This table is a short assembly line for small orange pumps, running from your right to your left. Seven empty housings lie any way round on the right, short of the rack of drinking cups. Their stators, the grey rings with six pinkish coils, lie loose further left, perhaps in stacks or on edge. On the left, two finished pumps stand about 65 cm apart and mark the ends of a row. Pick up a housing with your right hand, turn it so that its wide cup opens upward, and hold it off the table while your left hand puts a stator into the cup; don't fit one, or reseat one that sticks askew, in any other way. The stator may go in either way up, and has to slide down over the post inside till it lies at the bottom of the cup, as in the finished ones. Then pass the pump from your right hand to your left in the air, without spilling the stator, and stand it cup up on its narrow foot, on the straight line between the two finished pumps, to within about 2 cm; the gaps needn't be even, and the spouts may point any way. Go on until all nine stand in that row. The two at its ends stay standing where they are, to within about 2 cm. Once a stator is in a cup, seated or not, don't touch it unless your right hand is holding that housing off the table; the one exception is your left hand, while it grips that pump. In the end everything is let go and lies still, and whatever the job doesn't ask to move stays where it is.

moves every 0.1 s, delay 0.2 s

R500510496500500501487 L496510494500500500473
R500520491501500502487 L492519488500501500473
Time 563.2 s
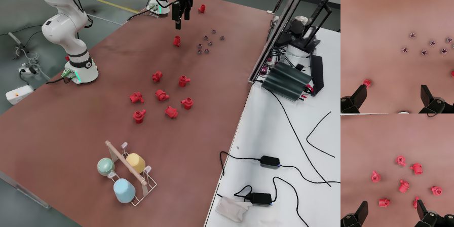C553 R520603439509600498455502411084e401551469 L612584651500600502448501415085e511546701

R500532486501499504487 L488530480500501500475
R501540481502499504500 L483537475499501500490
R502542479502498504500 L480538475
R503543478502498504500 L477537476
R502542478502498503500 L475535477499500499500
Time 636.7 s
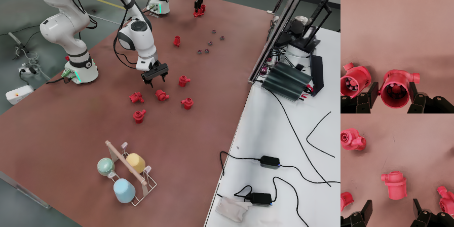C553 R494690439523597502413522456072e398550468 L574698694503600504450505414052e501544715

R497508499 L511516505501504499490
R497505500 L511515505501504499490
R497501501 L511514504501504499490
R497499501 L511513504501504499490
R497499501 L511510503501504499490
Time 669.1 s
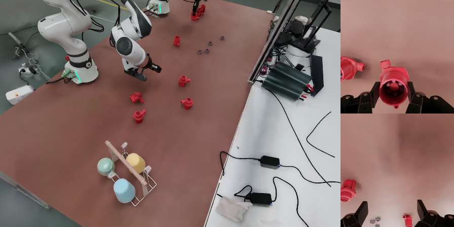C553 R484682462524580554411495546084e392549471 L564694668497600501470500405045e497543712

R472496467489504503500 L509512519499503499490
R472495466489504503500 L509516516500503499490
R470496464488505503500 L509520511
R468497459486505504500 L509525509
R473496468488505503500 L509522507
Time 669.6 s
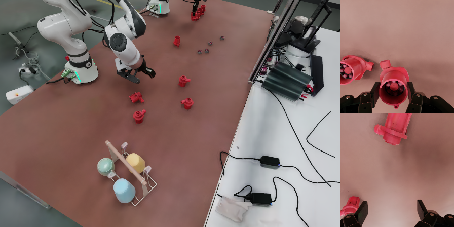C553 R476682450519588544412495548084e388548473 L564697674498600499469499405045e498544712

R472496468488504503500 L508521506
R471497466488504504500 L508518504
R469497463487504504500 L509516503
R475496472490504502500 L509512501
R479502478490504502500 L509509500
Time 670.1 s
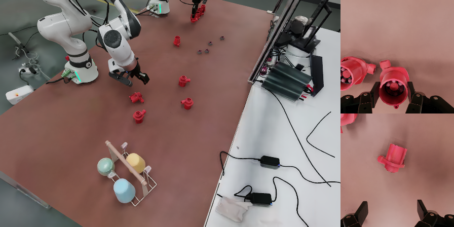C553 R467683437515593533414496550084e386547475 L564703677499600500468500405045e504544708

R482506482491504502500 L509506499
R483510484491504502500 L509504499
R484510486492503502500 L509504498
R488507489493503501500 L509504498
R492507493494503500500 L508504499
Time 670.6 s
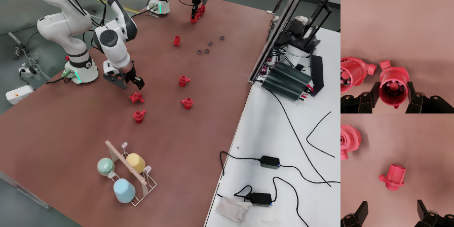C553 R462686429512596524415497553084e385547475 L565705677498600500468500405045e506545706

R495508495495503500500 L506504499
R496510497496502500500 L504503499
R496511498496502501500 L502501499
R497512498497502501500 L500501500
R497512497497502501500
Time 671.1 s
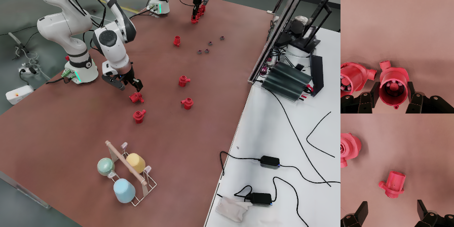C553 R460689428511597520415499553084e385547475 L567705677499600500467499406045e508545705

R498510497497502500500
R497507497497502500500
R497504497497502500500
R497502497497502500500
R497501497497502499500
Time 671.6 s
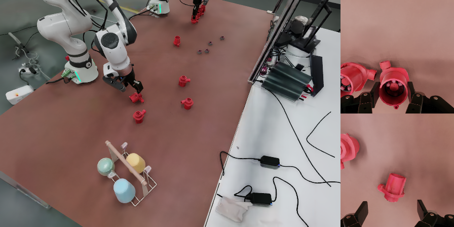C553 R460692428510598519416498554084e387548473 L567705677499600500467499406045e508545705

R497501498498502499500
R497501499
R498500500
R499498500
R500497500
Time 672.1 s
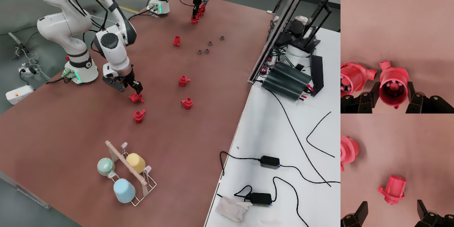C553 R460693427510598517416499554084e387548473 L567705677499600500467499406045e508545705

R500497500
R500497501
R500497501
R500497501
R500497501
R499498501
hold
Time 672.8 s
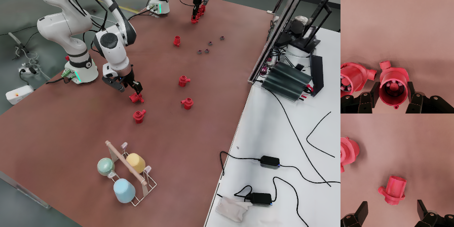C553 R460693427511598517417500555084e387548473 L567705677499600500467499406045e508545705

hold
hold
hold
hold
hold
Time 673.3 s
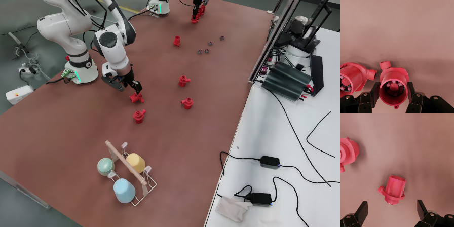C553 R459692427511598517417500556084e386548474 L567705677499600500467499406045e508545705

L500501500500500500515
L500501500500500500515
L500501500500500500515
L499501500500500500510
hold
hold
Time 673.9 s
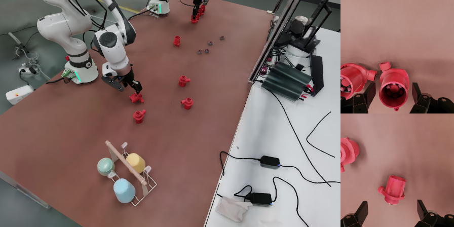C553 R459692427511598517417500555084e386548474 L567705677499600500467499406060e508545704

L498499500
L499499500
L499499500
L498499500
L498499500
R499507498503506498500 L498488500
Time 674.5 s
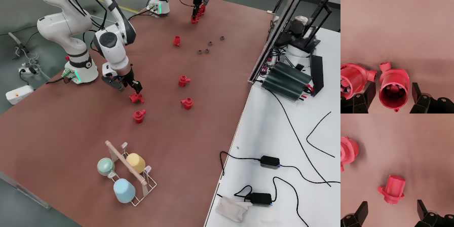C553 R459692427511598517416500555084e386548474 L567706677499600500467500406060e508545704

R496515498506511495500 L498478500
R494522497508515493500 L501465492
R491528495508516493500 L504454484500499500500
R492528494505513495500 L506455483
R495528494505512496500 L509463475502497498500
R498528496505512497500 L510474469503496498500
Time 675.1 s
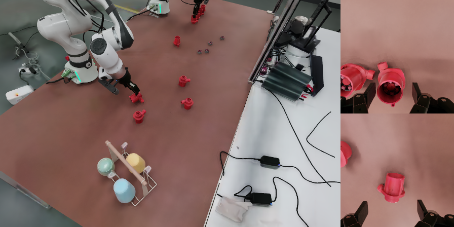C553 R458695428522595523425501566084e387548471 L568700674498600499466498406060e505545707

R499527496505513497500 L512482463504496498500
R500528497504510498500 L514489458505496498500
R500529497502508499500 L516494456505496499500
R501529498502506500500 L518500456505496499500
R503528498501504501500 L520504455505495500500
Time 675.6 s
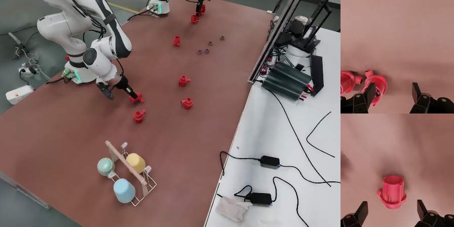C553 R458701429533591527436501577084e391549465 L571691661501600498468499405060e501544708

R505526498 L520505454505495500500
R506525498499501503500 L520505453505494501500
R505522498498500503500 L519504452504494501500
R505520499498500503500 L519503452503494501500
R504519499498500503500 L519503451503494501500
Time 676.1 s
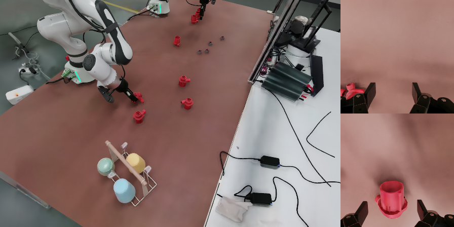C553 R459707429536589527439500579084e395551459 L577690644502600501471501404060e507546698

R502516499499500503500 L519503451502494501500
R501514498499500503500 L519502451502494501500
R500513497498500503500 L519502451502493501500
R500512497498500503500 L518502451502493502500
R500511497498500503500 L519502451501493502500
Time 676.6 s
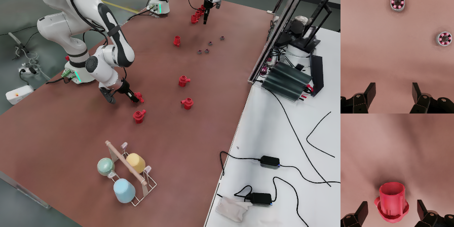C553 R460709430535589528439500579084e397552457 L583690626503600501474501404060e514550688

R500510499 L519503451501494502500
R500508499 L519504451501494502500
R500505499 L519504451501494502500
L518504454501494502500
R500499498 L516507460502494502500
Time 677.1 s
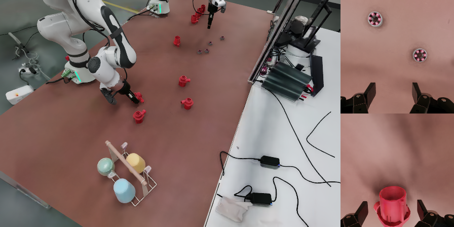C553 R460712430533591526438500579084e399553455 L589690609502600499477500403060e520556679

R500497499 L514509467502494502500
R499497500 L512510474502494502500
R499497501 L510509479501494502500
R499497501 L508506485501495501500
R499497501500500500460 L506506491501495501500
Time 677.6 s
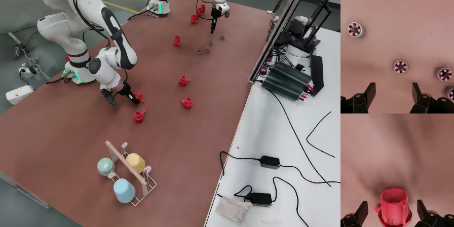C553 R460713429533591526439500579084e400554454 L594693596501600499480499402060e525562671

R499497501500500500460 L504507495502496501500
R499497501500500500460 L502508497502496501500
R499497501500500500460 L502509497502496501500
R499497501500500500460 L502510497501496501500
R499497501500500500460 L503509496501495501500
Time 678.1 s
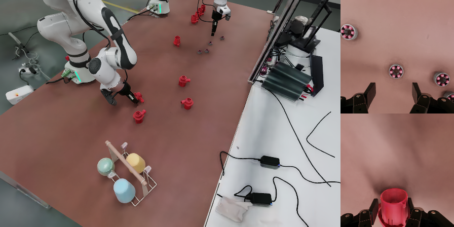C553 R460713429533591526439500579049e400554454 L595696594501600499480499402060e527565669

R499497501500500500460 L504507496501495501500
R499497501500500500460 L504504496500496500500
R499498502 L504502496500496500500
R498499502 L504500496500496500500
R498500502 L504500497500496500500
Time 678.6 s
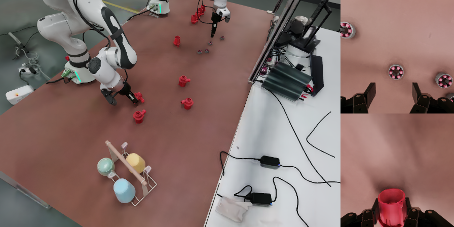C553 R461712429533591526439500579046e400554454 L594698593500600500481500402060e527567667

R499500502 L504500497500496500500
L503500498501497500500
L503501499
L502501500
L502501502
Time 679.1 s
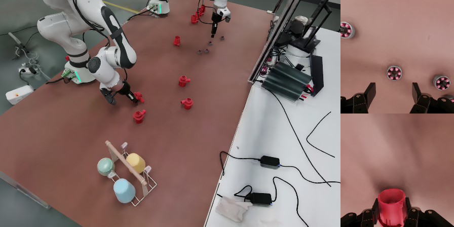C553 R460712429533591526439500579046e399553455 L595698592500600499484499401060e528567667

L501500503
L501499503
L500498503
L500498502
L500499502
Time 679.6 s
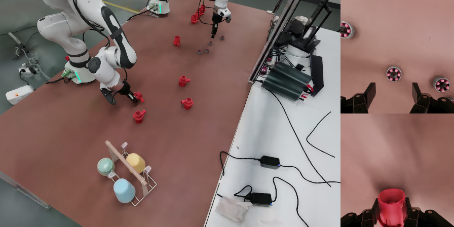C553 R460712429533591526439500579046e399553455 L595699592499600500485499401060e529568667

hold
hold
hold
hold
hold
